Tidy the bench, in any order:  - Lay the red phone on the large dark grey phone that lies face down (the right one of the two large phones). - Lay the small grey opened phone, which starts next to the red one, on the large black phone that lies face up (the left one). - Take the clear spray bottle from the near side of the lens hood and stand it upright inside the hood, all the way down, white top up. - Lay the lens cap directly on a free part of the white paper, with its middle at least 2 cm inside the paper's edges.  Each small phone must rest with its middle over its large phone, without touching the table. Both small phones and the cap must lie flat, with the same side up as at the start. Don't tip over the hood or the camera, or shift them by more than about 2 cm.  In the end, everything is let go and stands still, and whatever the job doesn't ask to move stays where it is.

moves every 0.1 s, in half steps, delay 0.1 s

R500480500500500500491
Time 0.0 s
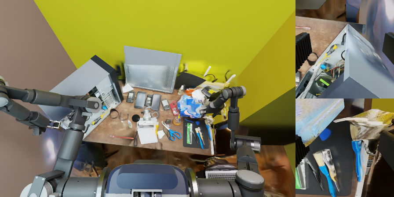C563 R602780354500600498600500497075e625746299 L377704309502600499400502500075e411683338

R502464496499500498490
R491436505502500499493
R479418511506500499500
R451422523513496499500e485456544
R427434531516494499500e477460542
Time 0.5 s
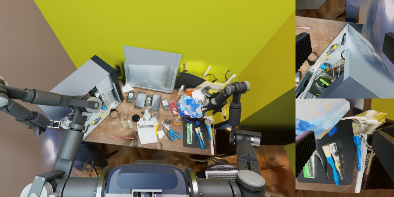C563 R598765355499600502600501498064e623740307 L377703309502600499400502500075e411683338

R424438533518494498500
R421438532519494500500
R418438531519494500500
R418440531519494500500e462456537
R418440531519494500500e468450536
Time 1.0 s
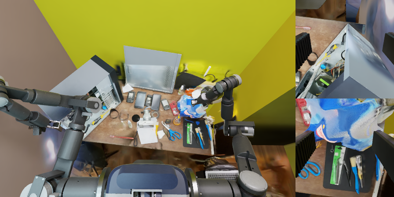C563 R577748364498598519600502503064e612730317 L377703309502600499400502500075e411683338

R423438531518494498500
R420438530518494498500
R417438530518494498500
R422442529516494499500e461450524
R427446526514496501500e469450522
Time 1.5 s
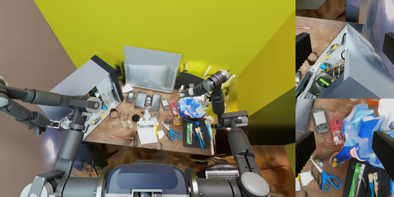C563 R555731372496593535600501508064e600718325 L377703309502600499400502500075e411683338

R453462519512498500500
R468476513509498499500
R487492506
hold
R502506499
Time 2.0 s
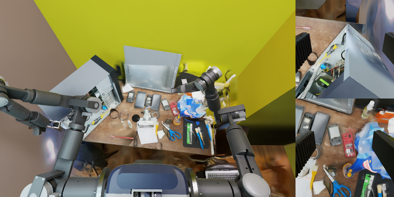C563 R545722376494590543599501511064e594711328 L377703309502600499400502500075e411683338

R502506499
R503504501
R503504501
R503504501
R502504499
R502504499
R503504501
R503504501
R502504499
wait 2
R499508506499498498500e503504498
R490530518499496498500e509512495
R479558531500494500500e517526490
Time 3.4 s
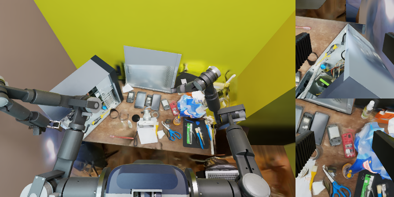C563 R544724377495590543599501511064e595712328 L377703309502600499400502500075e411683338

R475588539499490498500e525538483
R471616541499488498500e529544478
R470636539499488498500e533550473
R474652535498486497500e533550470
R480662524498486497500e535548469
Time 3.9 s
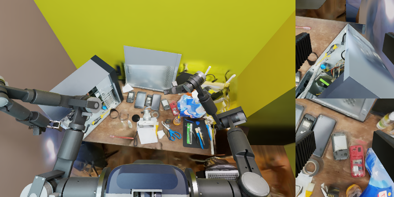C563 R535750389490589544598501522064e601722323 L377703309502600499400502500075e411683338

R487662513497488499500e534546467
R492650502497490499500e532540468
R501630494496492498500e526532474
R504600491497494499500e520524479
R506562491e513516487
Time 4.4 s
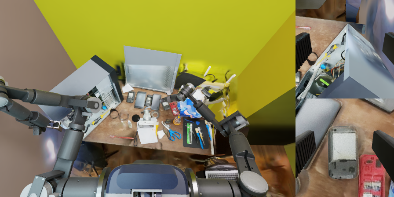C563 R530787393485590541595501532064e609732316 L377703309502600499400502500075e411683338

R506526494e504506495
R502506499
hold
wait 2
R501512497
R500524496
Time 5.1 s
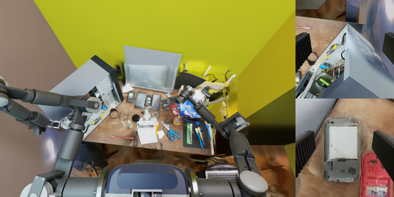C563 R531793392485590541595501533064e610734314 L377703309502600499400502500075e411683338

R499524494
R500524496
R499526498
R501526497
R501524497
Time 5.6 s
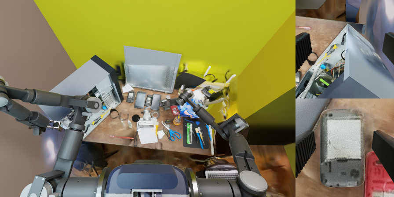C563 R531799391485590541595501532064e610736313 L377703309502600499400502500075e411683338

R501514497499500498495
R502504499499500498495
R500500500500500500495
R500500500500500500491
R500500500500500500491
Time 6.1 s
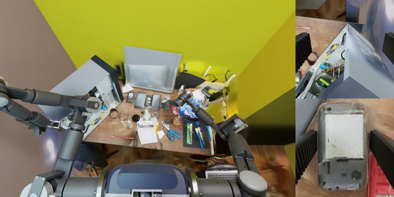C563 R531801391486590540595501532057e610737312 L377703309502600499400502500075e411683338

R500502500500500500491
R500502500500500500491
R500500500500500500495
R500500500500500500495
R500486500500500500495
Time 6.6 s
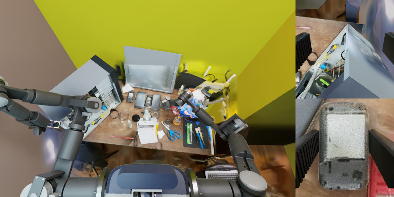C563 R531801391486590540595501532054e610737312 L377703309502600499400502500075e411683338

R500472500500500500505
R486456504
R471444506
R456446508
R448456511
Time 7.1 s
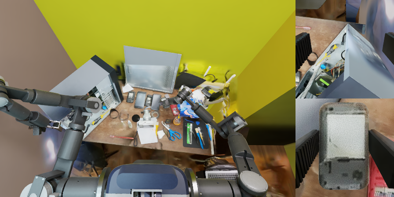C563 R528793391486591540595500532054e607734315 L377703309502600499400502500075e411683338

R459470509
R471478506
R487490501
R496496500
hold
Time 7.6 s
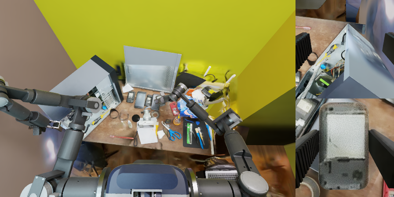C563 R520787392486590540594500533054e599730319 L377703309502600499400502500075e411683338

hold
R490500504498502501500e490498504
R462506511498508504500e465492508
R427510519499514506500e433484513
R402514520497516507500e405474514
R386514516497518507500e389468510
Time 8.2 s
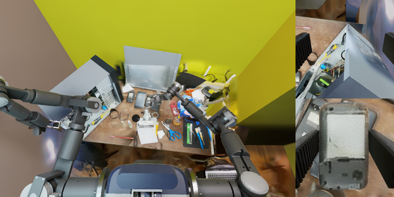C563 R511789396486591540597504524054e590728320 L377703309502600499400502500075e411683338

R383514508499520506500e380460503
R388512498499518503500e385458496
R406508492500514500500e396458491
R425504489500510500500e420464488
R453500492501506502500e452478490
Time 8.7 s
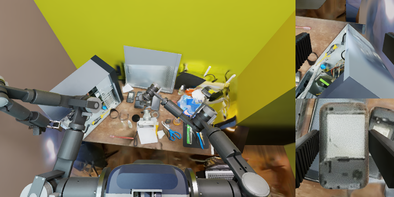C563 R484793398490591541599508507054e564719320 L377703309502600499400502500075e411683338

R481498495e482492497
R496498498
hold
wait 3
R500510500500500500490
R500522500
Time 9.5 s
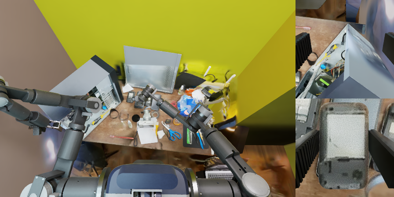C563 R480793397490590542599508505054e558716319 L377703309502600499400502500075e411683338

R500524500
R500520500
R499516498
R501514497
R501510497499500498514
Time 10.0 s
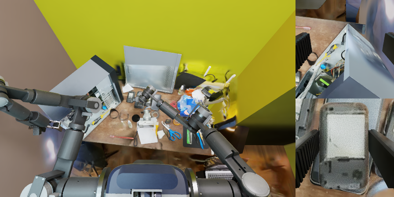C563 R480797397490590542600509505053e558718318 L377703309502600499400502500075e411683338

R500504500499500498512
R497498499500500500510
hold
hold
hold
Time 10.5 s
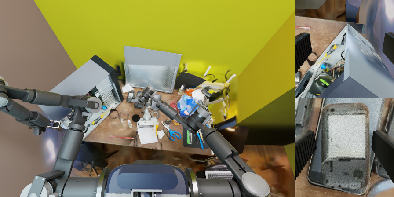C563 R480799397491590542600508505063e557717318 L377703309502600499400502500075e411683338

hold
R500482500497498499500
R503464501494494499500
R527446495491492496471
R553438486490490495471
R566440490491490496479
R571446489490492495500
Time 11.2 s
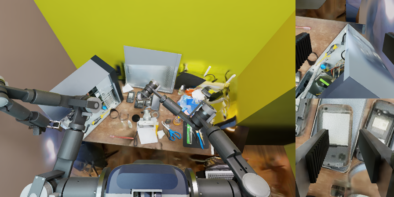C563 R487787393491594534599505512032e563714322 L377703309502600499400502500075e411683338

R555462497492496495505
R535474500496496498500
R516488499
R507496503
hold
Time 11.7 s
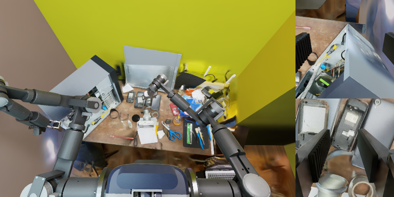C563 R497780392493596528599503516033e572712325 L377703309502600499400502500075e411683338

hold
R519508500e518506503
R568526496494496499500e564518505
R628550487490492495500e615528504
R669568469487490494500e650532495
R683572451486490492500e661530483
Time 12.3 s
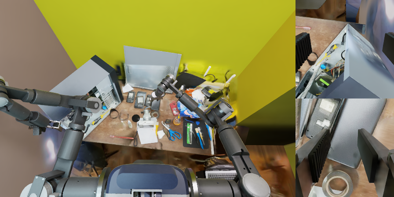C563 R513786389492597523598503521033e586715326 L377703309502600499400502500075e411683338

R666564442485492491500e640520475
R608542455489494493500e588510479
R549518484e539504490
R512504497
hold
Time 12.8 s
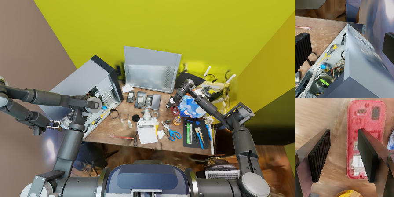C563 R541797379496599514596500527033e612719322 L377703309502600499400502500075e411683338

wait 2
R499508498
R497518499500502500500
R498518501
R499514498
R497508499
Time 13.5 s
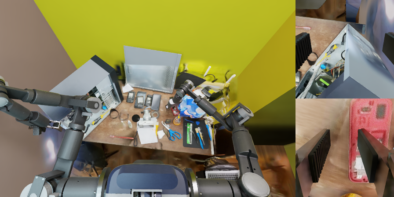C563 R540799379495599514596501527033e611720322 L377703309502600499400502500075e411683338

R497504499
R486502497
R476502496
R470502497
R466514490e469506503
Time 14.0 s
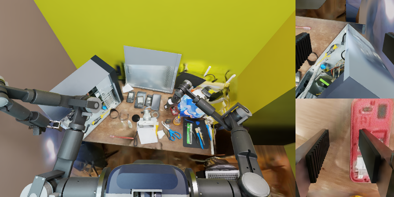C563 R538799379496599514596500527035e609720322 L377703309502600499400502500075e411683338

R471504492
R458522486e462508502
R459510490
R457520487e464506503
R465508489
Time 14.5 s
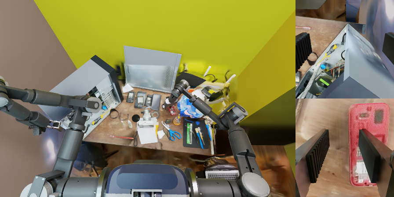C563 R533799380496599515597500526035e604720323 L377703309502600499400502500075e411683338

R466520486e471504502
R475496490
R471498483e480492505
R492480495498498501527
R517474513500500500527
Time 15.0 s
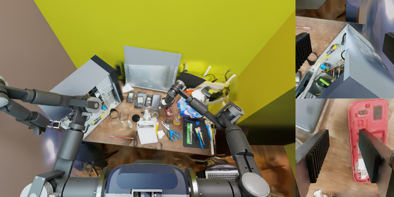C563 R528798377495599513596501527039e600720324 L377703309502600499400502500075e411683338

R530468522500502500519
R535456526
R528464523
R520474518
R510488508
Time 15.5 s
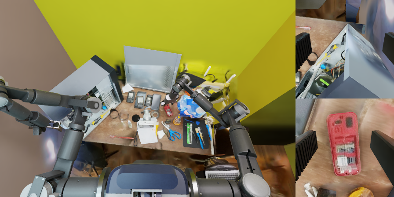C563 R534789382496599513596501527061e604715325 L377703309502600499400502500075e411683338

R502498503
hold
R501502502
R500500500
R500500500
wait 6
R500510496500496500500
R498522489500492500500
R499524487500492500500
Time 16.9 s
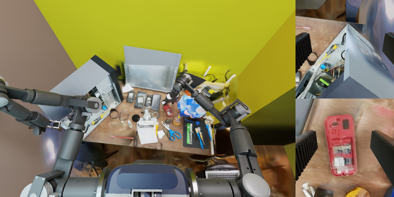C563 R535789383495599514596501528061e605715325 L377703309502600499400502500075e411683338

R500524488500492500500
R500526488500490500500
R500528488500490500500
R499520491
R501520494
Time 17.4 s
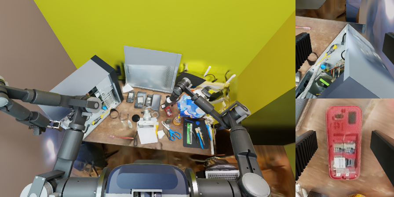C563 R534796380494599513593501536061e607718324 L377703309502600499400502500075e411683338

R501526497
R501518497
R501516497
R500520500
R502514499499500498495
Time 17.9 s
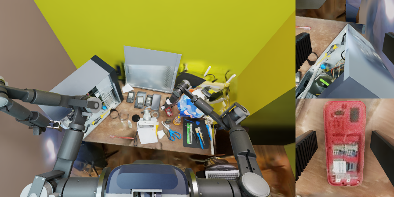C563 R534800379494599514593501536061e607720323 L377703309502600499400502500075e411683338

R502504499499500498495
R497500499500500500491
R500500500500500500491
R500500500500500500491
R500500500500500500491
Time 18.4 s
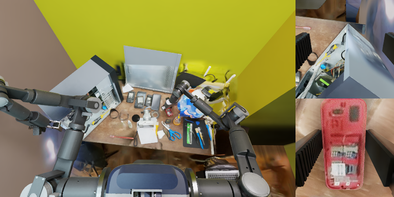C563 R534802379494599513593501536048e606721322 L377703309502600499400502500075e411683338

R500500500500500500491
R500500500500500500495
R500500500500500500495
R500486500500500500495
R500472500500500500505
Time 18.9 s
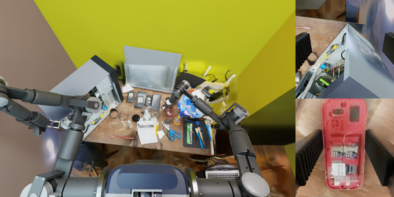C563 R535802379494599513593501536047e606720323 L377703309502600499400502500075e411683338

R487456510
R474444518
R461448524
R457458529
R464470522
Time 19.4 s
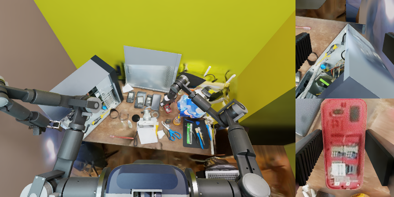C563 R530791383495599513593500536047e601715326 L377703309502600499400502500075e411683338

R475480513
R487490506
R496496500
hold
hold
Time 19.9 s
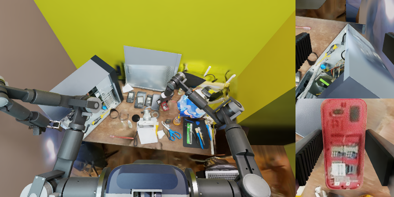C563 R525787385494599513593501536047e595712327 L377703309502600499400502500075e411683338

R495500508501504502500e494498501
R485504521501518502500e473494502
R473508536501532502500e447488505
R459510540499540503500e425484504
R455514534498546501500e413480500
R457516526499546498500e411476496
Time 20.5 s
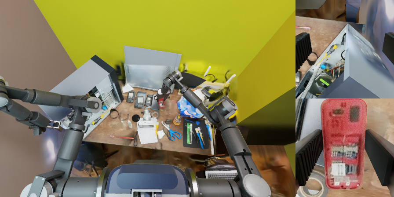C563 R520790393497599514600502510047e585709328 L377703309502600499400502500075e411683338

R462516514499540498500e420478493
R472516503499530498500e439482493
R480510498500518500500e464488494
R490502499500506500500e485494498
hold
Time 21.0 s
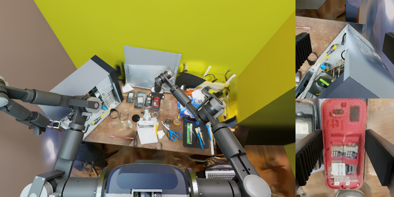C563 R513794396502599514598501480047e569705327 L377703309502600499400502500075e411683338

hold
hold
hold
R500512500
R500522500
R501522497
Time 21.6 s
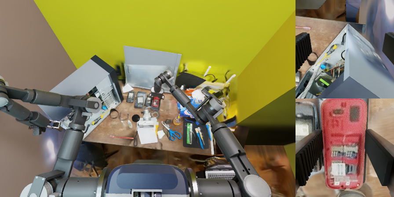C563 R513795397502599514598501480047e568705326 L377703309502600499400502500075e411683338

R501520497
R500516500
R499514498
R499508498500500500515
R499504498500500500515
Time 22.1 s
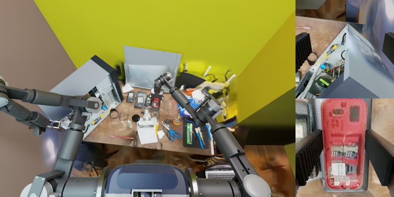C563 R513799396502599514598501480048e567707326 L377703309502600499400502500075e411683338

R500502500500500500512
hold
hold
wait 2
R499480498501498502500
R499460498503494501500
